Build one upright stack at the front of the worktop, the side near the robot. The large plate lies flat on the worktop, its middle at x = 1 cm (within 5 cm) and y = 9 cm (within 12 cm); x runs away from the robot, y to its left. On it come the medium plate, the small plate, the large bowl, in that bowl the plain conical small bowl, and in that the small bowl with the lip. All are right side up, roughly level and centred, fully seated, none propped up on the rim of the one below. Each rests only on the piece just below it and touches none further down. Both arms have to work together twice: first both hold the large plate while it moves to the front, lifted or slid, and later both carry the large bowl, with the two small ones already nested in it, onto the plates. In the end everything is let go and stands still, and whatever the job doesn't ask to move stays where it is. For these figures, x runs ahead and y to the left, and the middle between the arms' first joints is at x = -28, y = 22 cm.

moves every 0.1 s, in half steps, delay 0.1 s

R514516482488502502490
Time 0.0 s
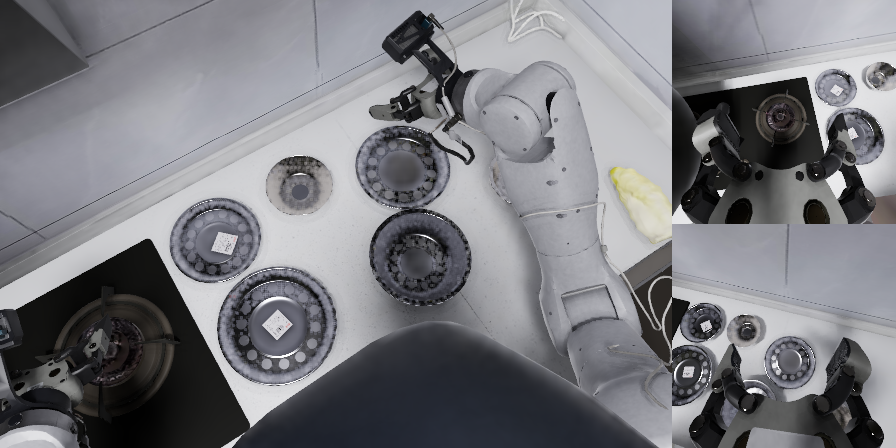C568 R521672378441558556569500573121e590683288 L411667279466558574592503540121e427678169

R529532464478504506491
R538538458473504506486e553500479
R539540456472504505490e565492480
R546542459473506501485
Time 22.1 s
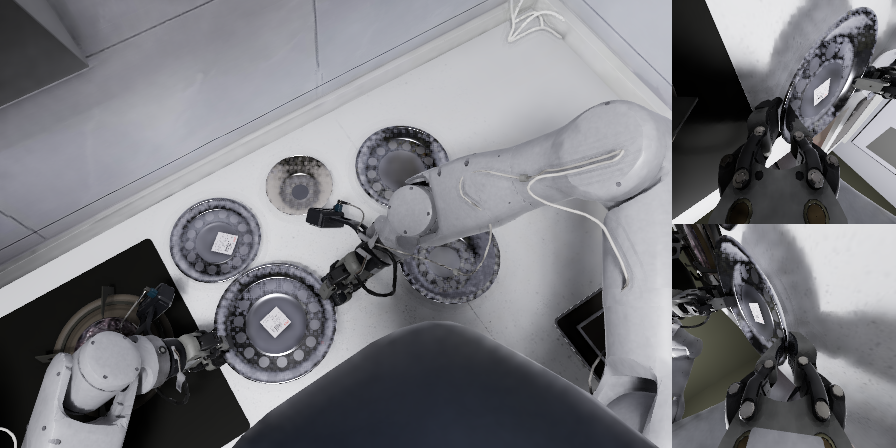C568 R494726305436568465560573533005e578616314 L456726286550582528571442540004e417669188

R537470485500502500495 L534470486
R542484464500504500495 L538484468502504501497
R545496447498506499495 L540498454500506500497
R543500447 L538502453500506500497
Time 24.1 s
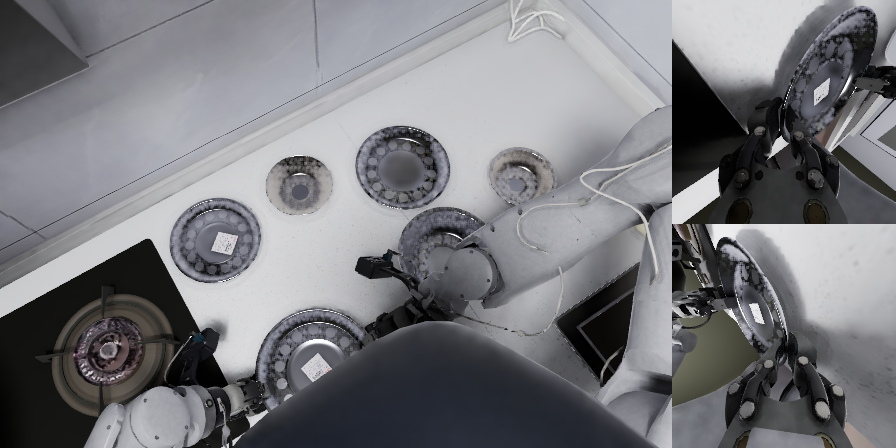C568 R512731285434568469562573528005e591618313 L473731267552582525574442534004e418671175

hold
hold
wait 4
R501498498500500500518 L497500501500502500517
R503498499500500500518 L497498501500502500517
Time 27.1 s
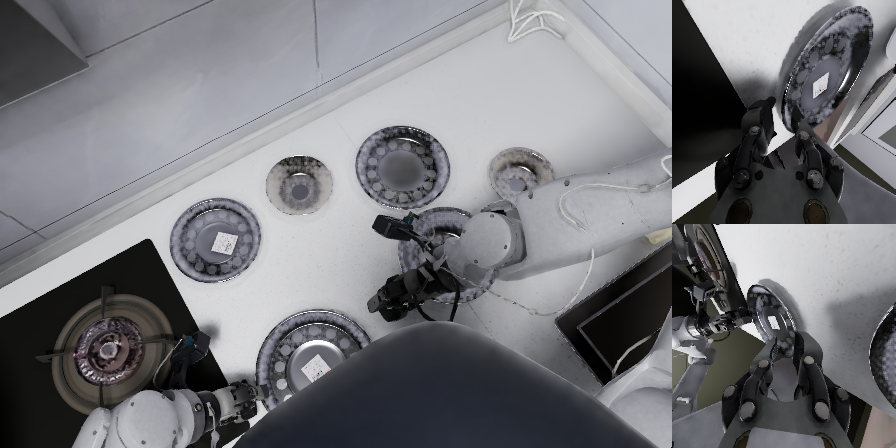C568 R515717299433571481569570517021e604608307 L469729265552582524575443534019e416668173

R476486566502524494500 L487480499
R477494568502524494500 L487476499
R476498566501524494500 L481470494503496497500
R480502566501526494500 L474468489505496493500
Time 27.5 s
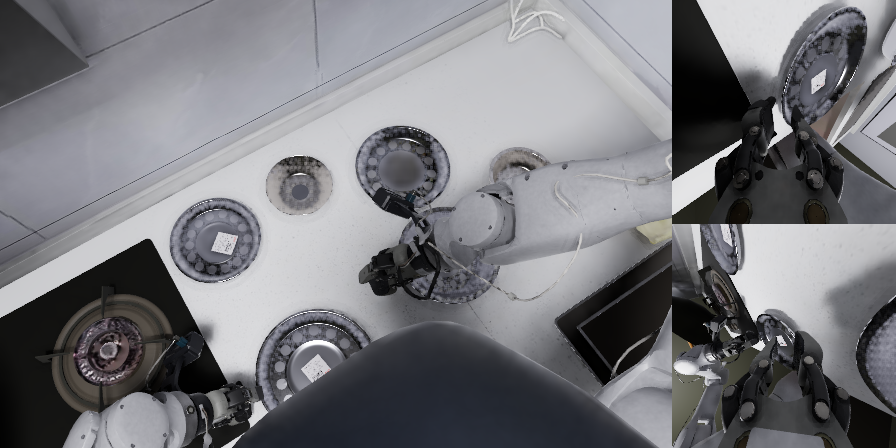C568 R510716314434575495575566501021e602607307 L467724264553581525574442535019e415666170

R479500563501524494500e488510508 L470472485503496493500
R479502563501524494500 L470472483503494493500
R477500564501526494500 L470472483505494493500
R477502562501524494500 L469474482504494495500
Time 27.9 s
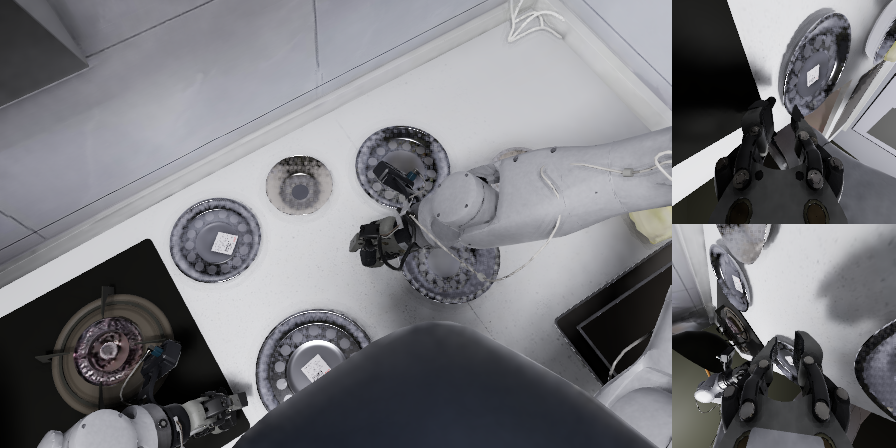C568 R507715326437577506577563489021e599608308 L462719261556578528570438535019e413662165

R477502564501524494500 L469472482502494494500
R478502565501524492500 L469472482503494493500
R485502535500514496500 L481484489504496495500
R485502530501512498500 L482486490502496496500
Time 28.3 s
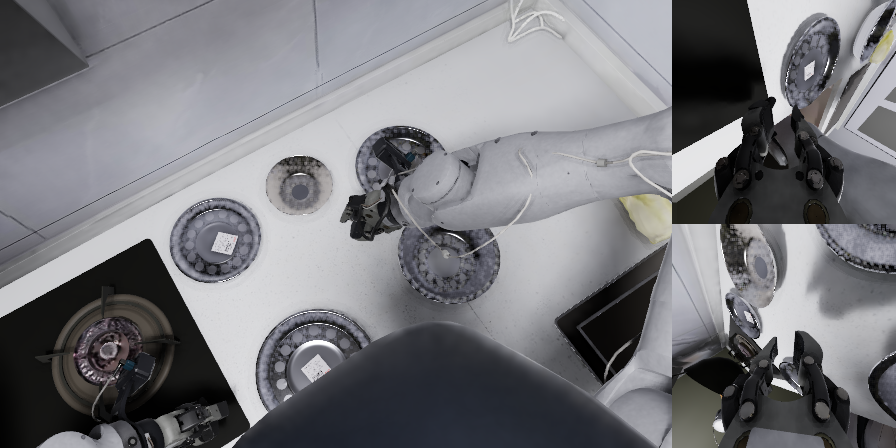C568 R503715338443580516576560475021e593609310 L456714258558575532566434536019e412656158

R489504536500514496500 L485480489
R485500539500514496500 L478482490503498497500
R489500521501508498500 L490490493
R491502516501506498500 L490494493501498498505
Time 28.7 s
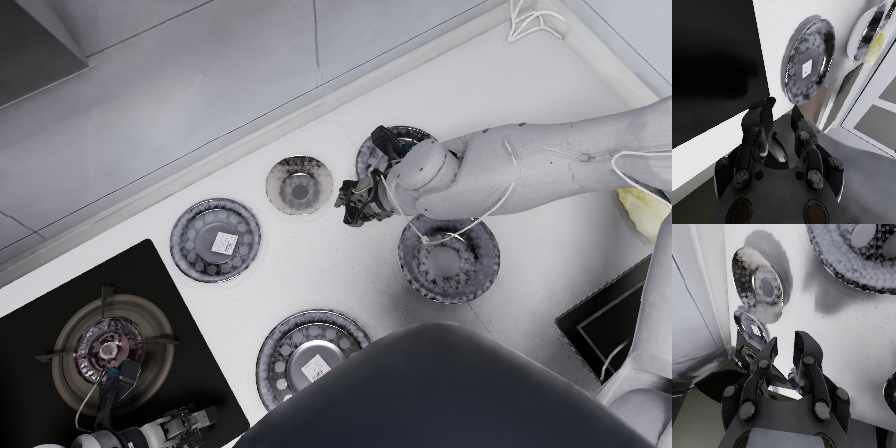C568 R501715345446581522575558468021e590609312 L453711256559573534563432536019e411652155

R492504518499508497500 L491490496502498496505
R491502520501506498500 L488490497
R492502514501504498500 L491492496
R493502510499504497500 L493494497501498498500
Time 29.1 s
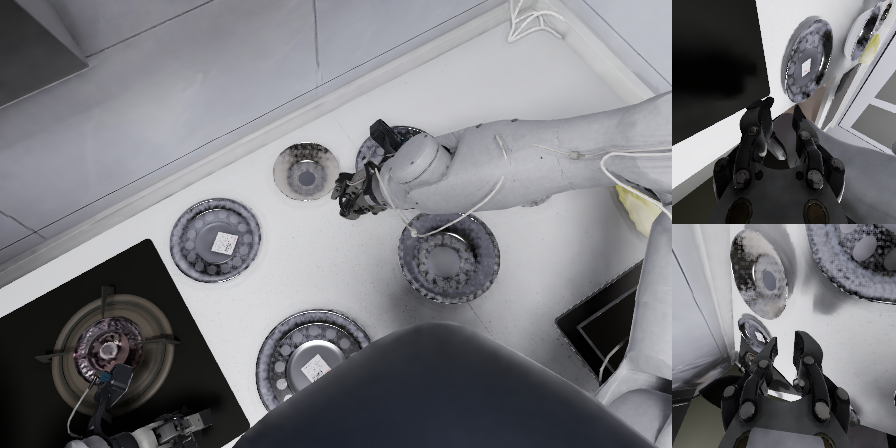C568 R500716349449582524574557464021e587610312 L451709255560572534562431537023e411650154

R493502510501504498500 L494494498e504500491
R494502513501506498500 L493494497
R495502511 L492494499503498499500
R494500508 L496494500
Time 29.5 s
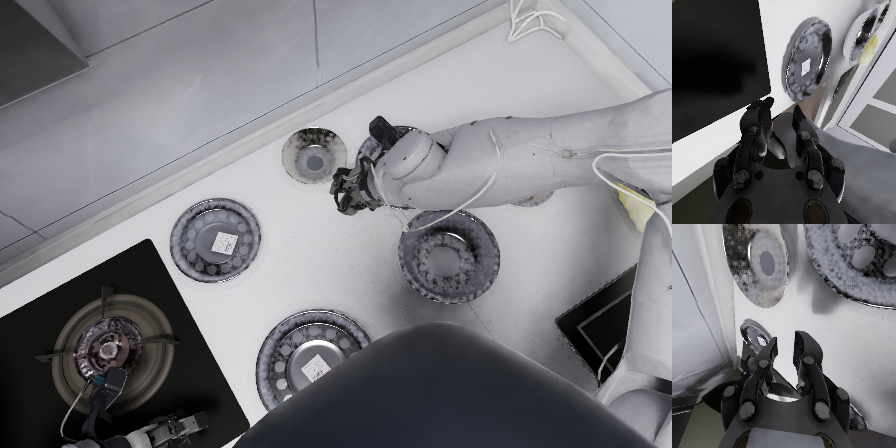C568 R499716351451583526573556461021e585610312 L450708254561571535561430537023e411650153

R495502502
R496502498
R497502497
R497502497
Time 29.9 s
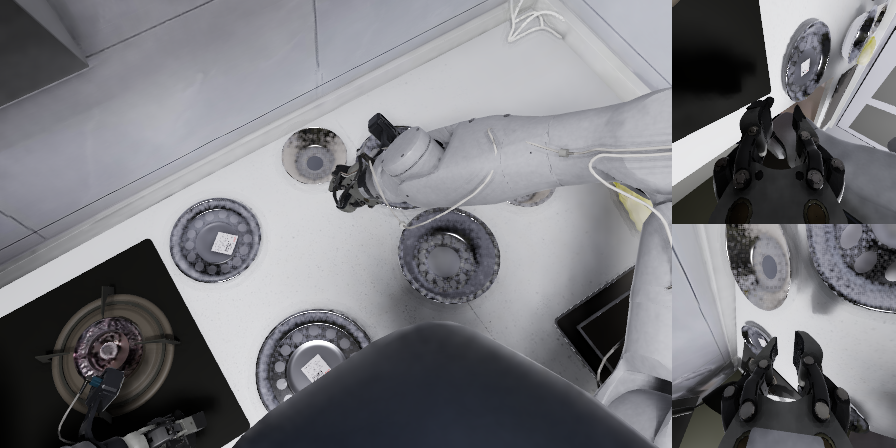C568 R499716352451583527573556461021e585610313 L450708254560571536561430537023e411649152

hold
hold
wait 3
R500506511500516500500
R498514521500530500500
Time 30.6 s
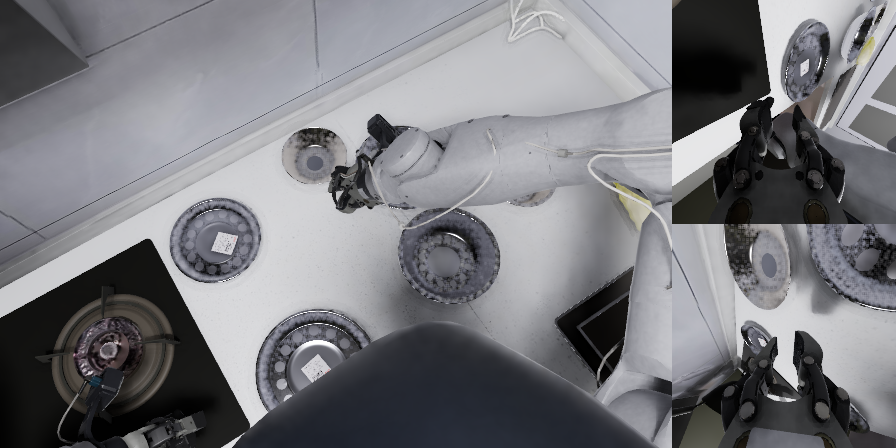C568 R499716353451583528572556459021e584611313 L450708254561571536561430537023e411649152

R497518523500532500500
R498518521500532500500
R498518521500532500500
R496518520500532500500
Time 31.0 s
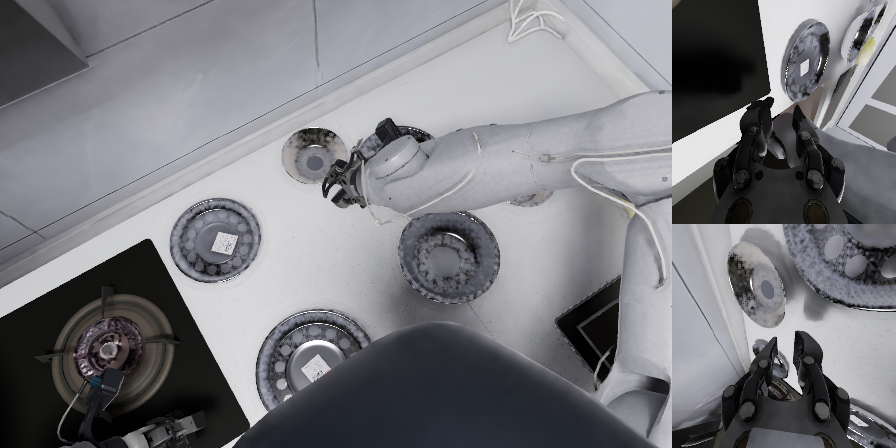C568 R499719358460583540558556441021e580614314 L450708254561571536561430537023e411649152

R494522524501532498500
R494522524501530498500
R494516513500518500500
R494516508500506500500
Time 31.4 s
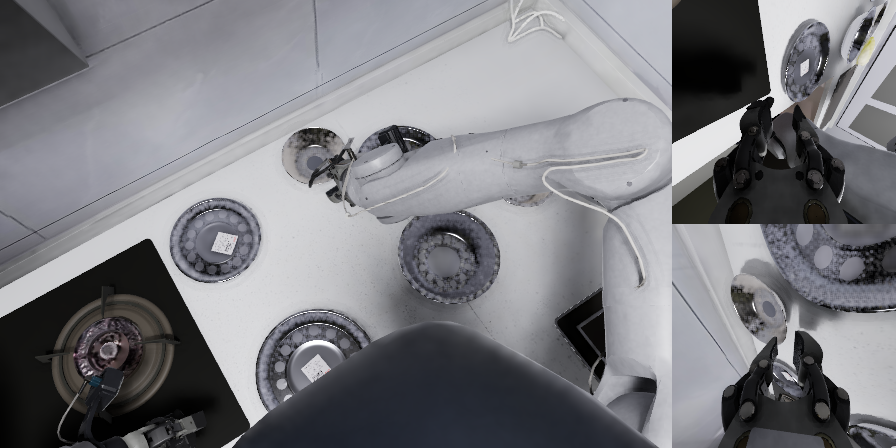C568 R497723362469583547546556431021e575618315 L450708254561571536561430537023e411649152

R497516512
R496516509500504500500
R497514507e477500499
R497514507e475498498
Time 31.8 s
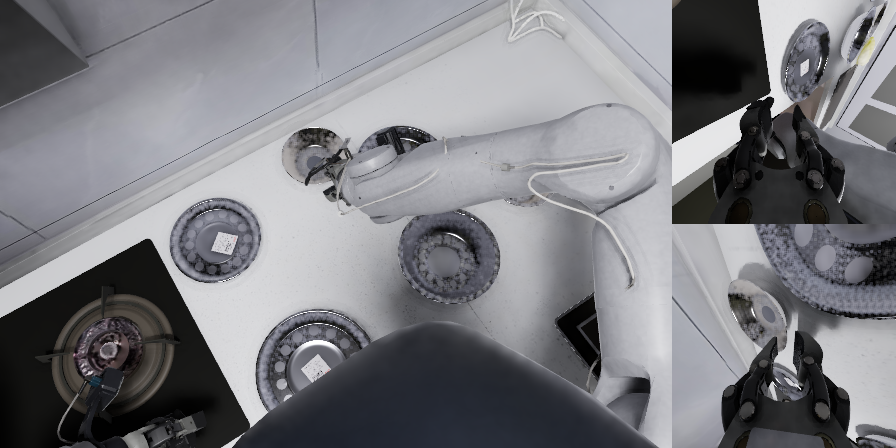C568 R497726364470583547544556430021e572620315 L450708254561571536561430537023e411649152

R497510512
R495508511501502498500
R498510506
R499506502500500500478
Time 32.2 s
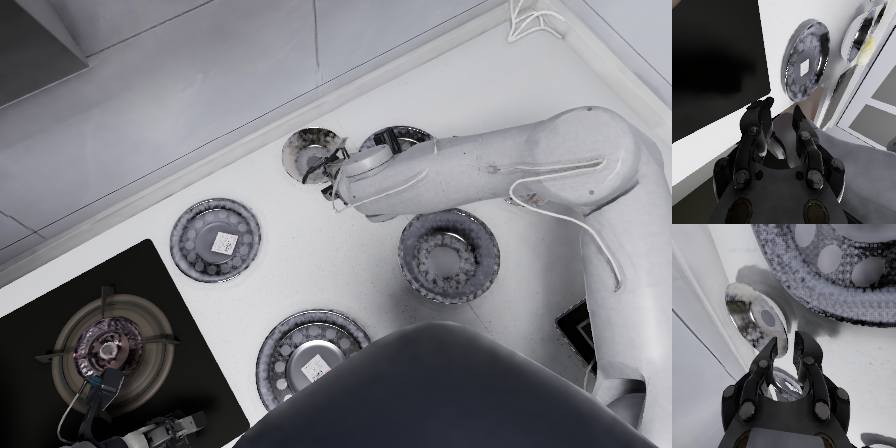C568 R496728366471583547544556429021e569621315 L450708254561571536561430537023e411649152

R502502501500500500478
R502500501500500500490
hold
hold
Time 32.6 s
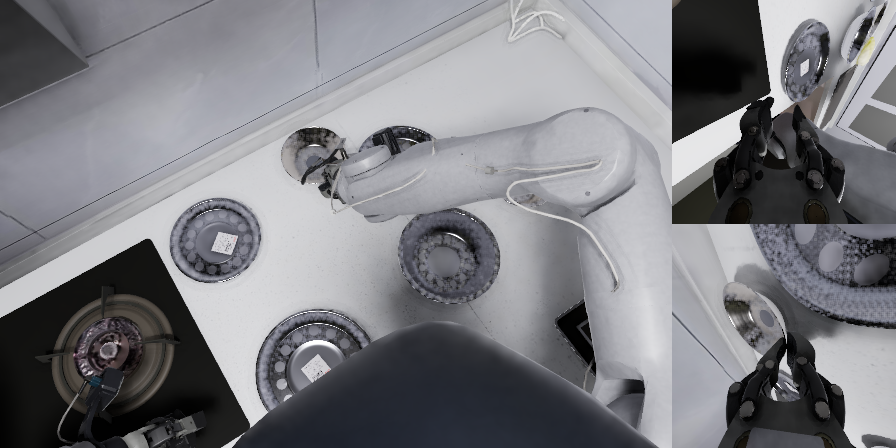C568 R496728366471583547543556429002e570620315 L450708254561571536561430537023e411649152

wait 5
R511478494500496500499
R521456487500492500499
R538438482502484501499
R553434473502476501499
R560444472501478503499
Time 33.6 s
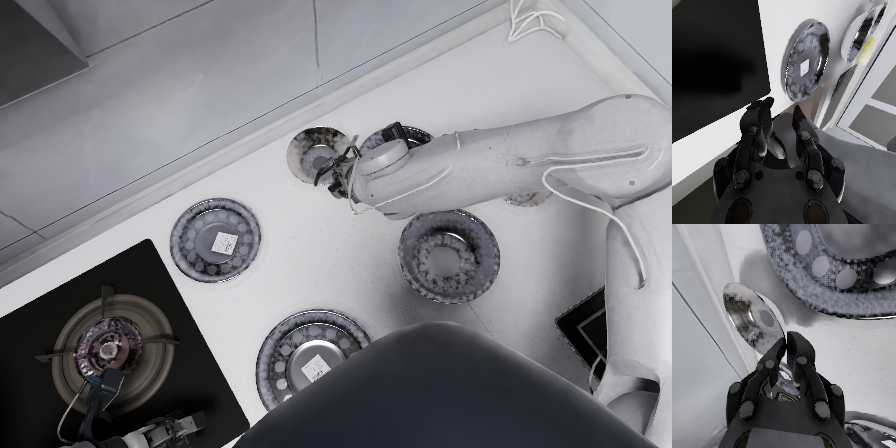C568 R501721362467583544551555434002e577614314 L450708254561571536561430537023e411649152

R557450474501480503499
R556464472499480502499
R555470474501478503499
R558480471501478503499
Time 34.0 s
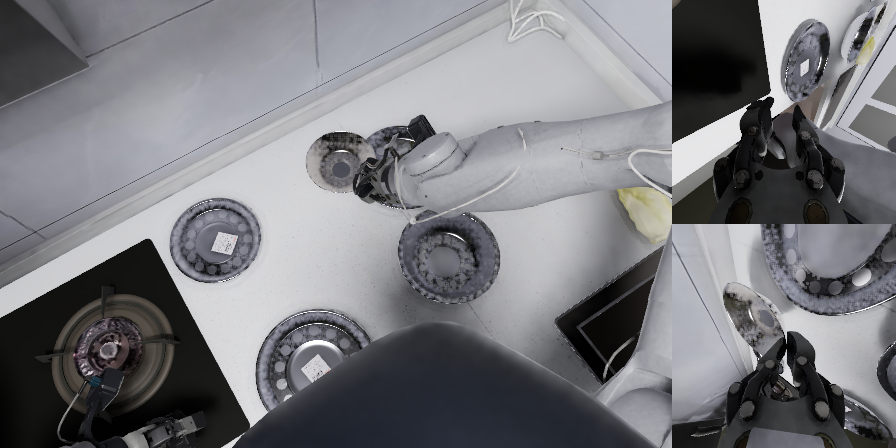C568 R513713355459583538562555444002e594607310 L450708254561571536561430537023e411649152

R561486470499478502499
R561492470499478502499
R558494471501478503499
R559494469499478502499
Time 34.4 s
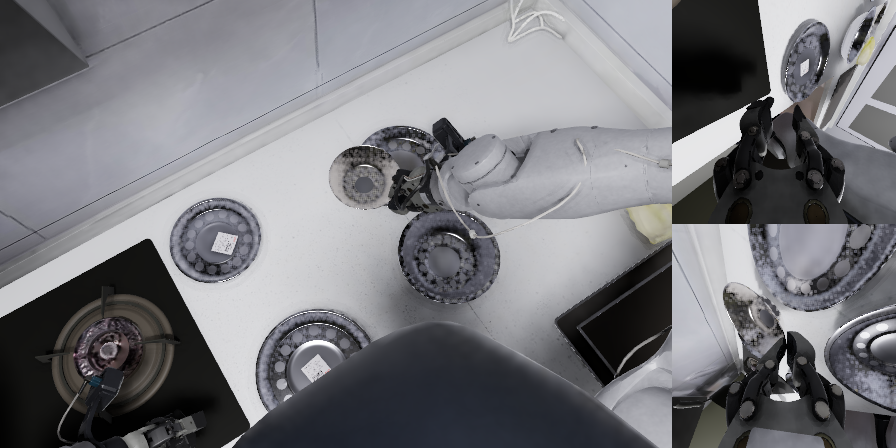C568 R525711348453583530571556456002e608605303 L450708254561571536561430537023e411649152

R559494469500478500499
R558494473502478501499
R558494471501476503499e554504456
R558494471501478503499e544498458
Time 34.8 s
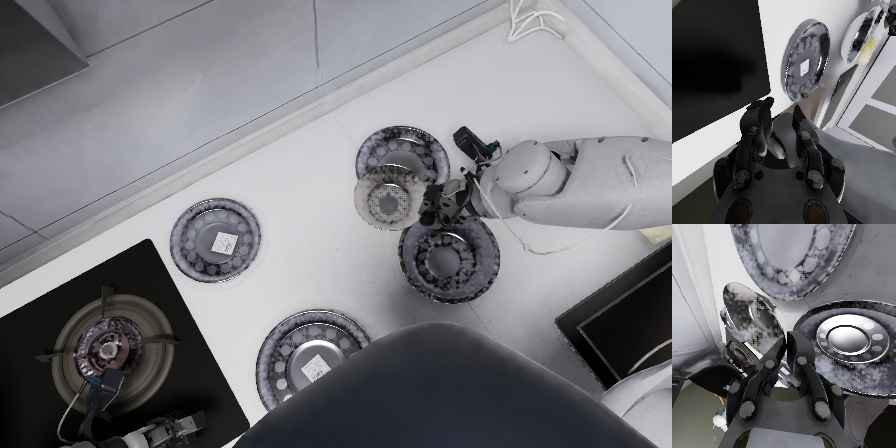C568 R538711340449584520578555470002e619604296 L450708254561571536561430537023e411649152

R556494472501478503499
R558494471499476502499
R562494472501476498499
R542496490503488499499
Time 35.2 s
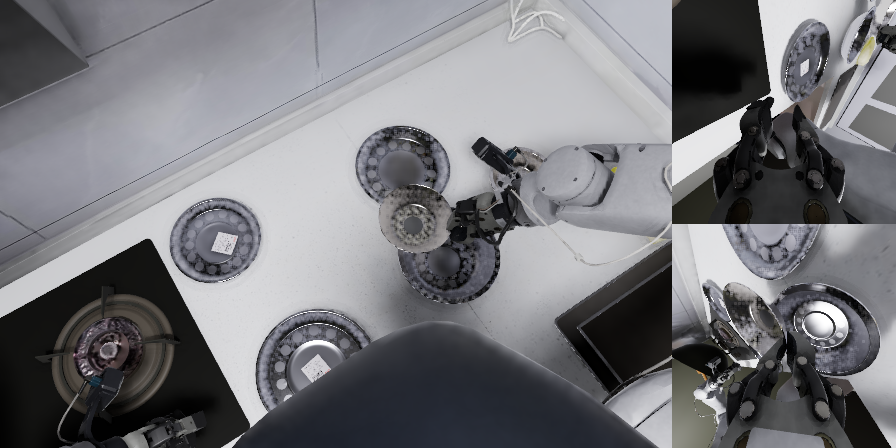C568 R551711332445583508582556486002e624601289 L450708254561571536561430537023e411649152

R534498491503490499499
R538498484500486500499
R539500484501486498499
R524498495503492499499
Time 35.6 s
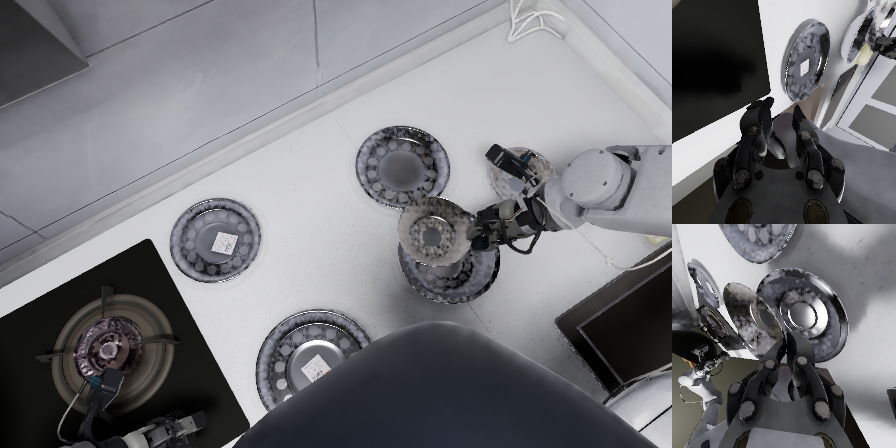C568 R557711329444583504582556493002e624598287 L450708254561571536561430537023e411649152

R518500495500494500499e508500492
R518502495500492500499e508502492
R517504496502494501499
R515502496502494501499
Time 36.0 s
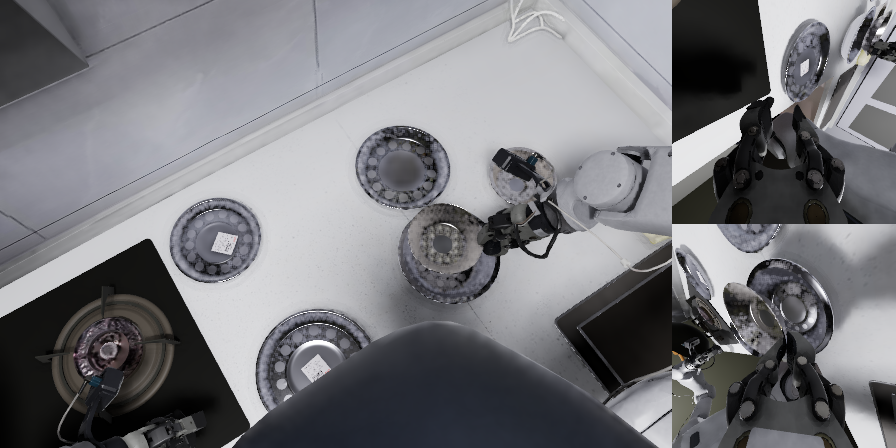C568 R561712327444583501583556498002e624597286 L450708254561571536561430537023e411649152

R513502495
R514502497500496500499
R514502497500494500499
R512502497
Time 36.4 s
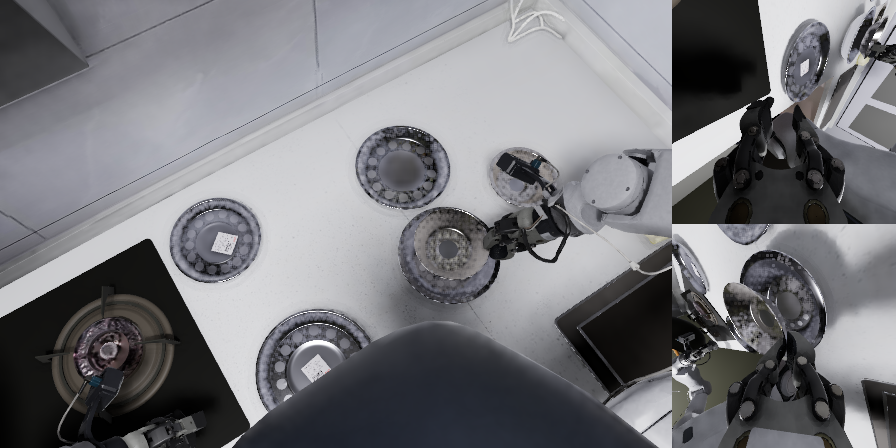C568 R563713325444583499583556501002e624597286 L450708254561571536561430537023e411649152

R507502499
hold
hold
hold
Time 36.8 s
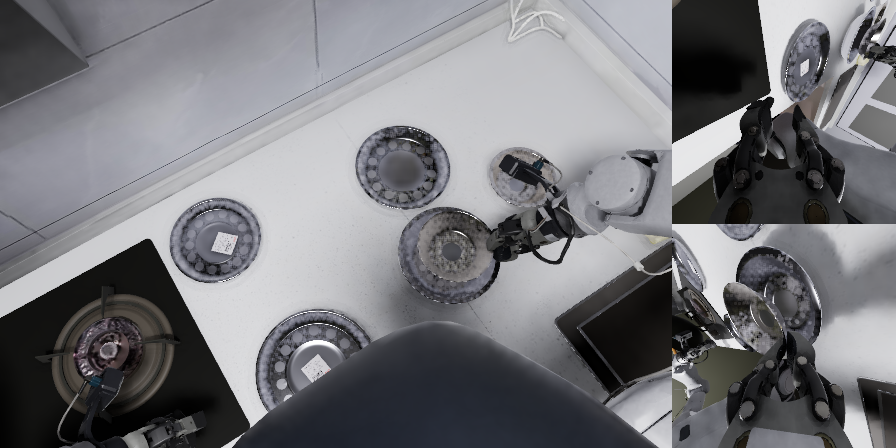C568 R565713325444583498583556501002e624597286 L450708254561571536561430537023e411649152

hold
R504512502503498484499
R507524503503498468499
R499516497500498480499
R495514496501498494499
R501520498
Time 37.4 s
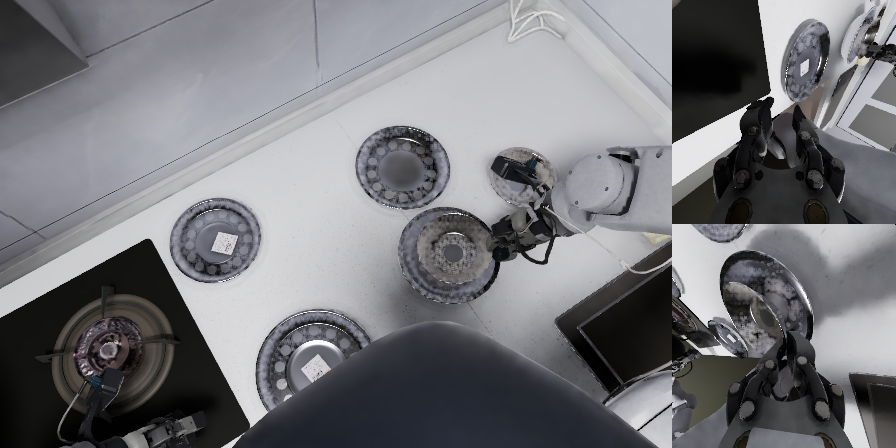C568 R566716326456590499590544503002e622596288 L450707254561571536561430537023e411649152

R500520496499500497499
R501518498
R498516499499500497499
R500516500
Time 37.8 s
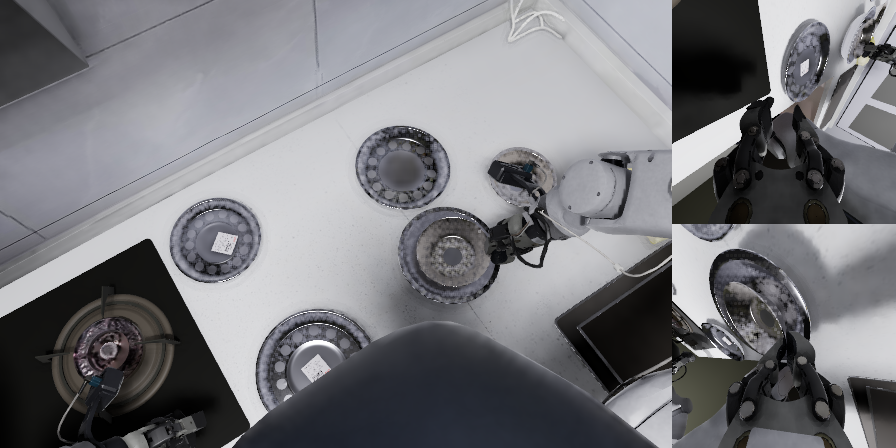C568 R566720325458591499591542503002e622599290 L450707254561571536561430537023e411649152

R500516500501500498499
R501512498
R499506497
hold
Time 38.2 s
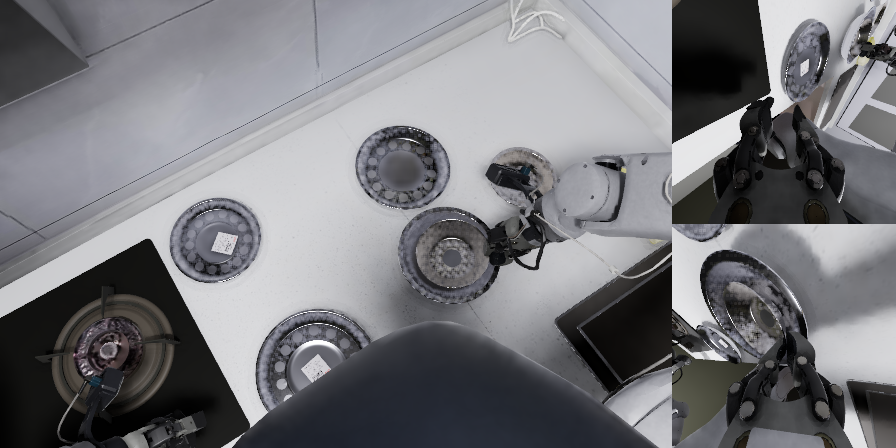C568 R566722325459591499591541503002e622600291 L450707254561571536561430537023e411649152

hold
hold
R501500498500500500514
R501498498500500500511
R500498500500500500507
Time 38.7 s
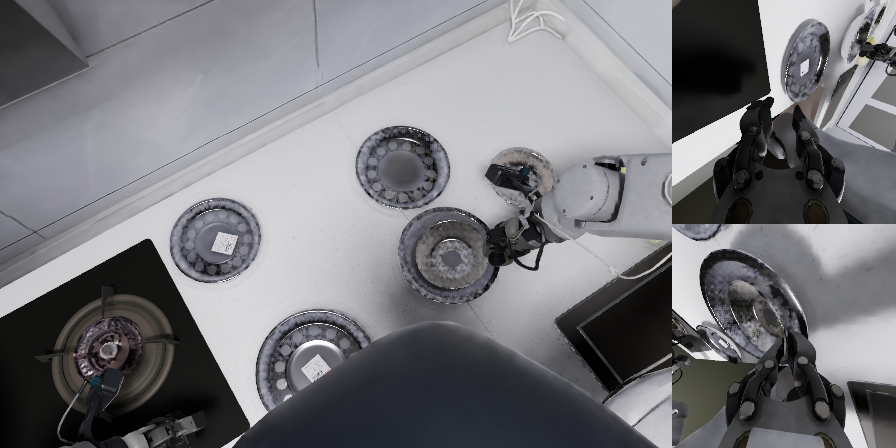C568 R566722325459591499591541503011e622600291 L450707254561571536561430537023e411649152

hold
hold
hold
hold
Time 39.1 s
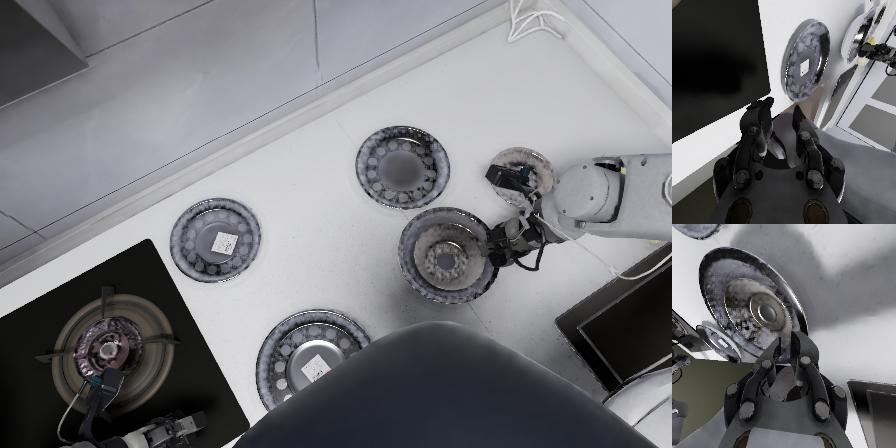C568 R566722325459591499591541503012e622600290 L450707254561571536561430537023e411649152

R506488501
R511478500
R516464503
R520456504
R535462524500506500512
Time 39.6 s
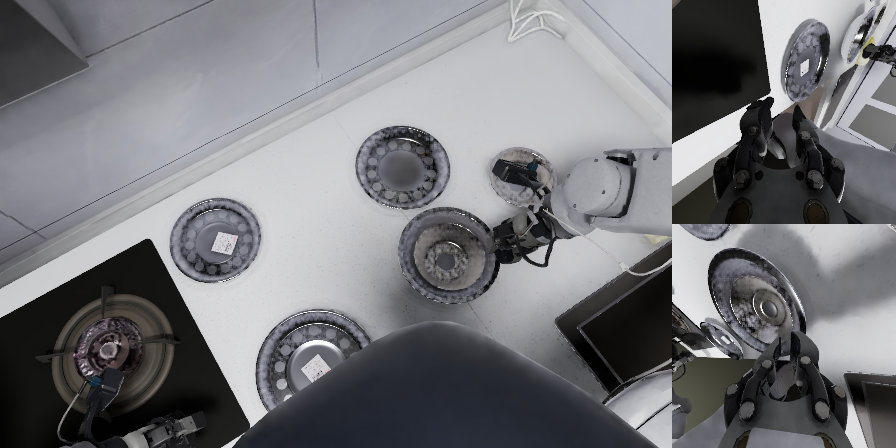C568 R569716326459591499591541503012e622596288 L450707254561571536561430537023e411649152

R548474540501512503512
R554488552503516503508
R554496552500516504500e521520492
R553500549500514504500e524528495
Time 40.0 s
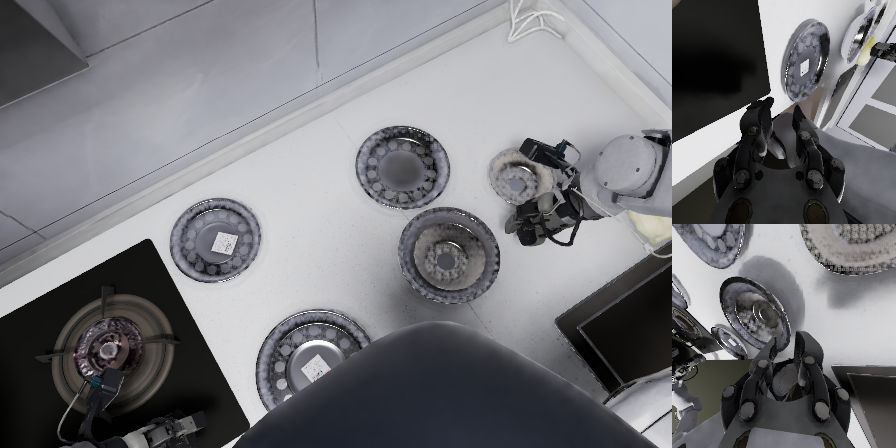C568 R577712333457590503590543496023e622593286 L450707254561571536561430537023e411649152

R552502551502514505500
R550502550500514504500
R552502551500516504500
R551504548500516504500
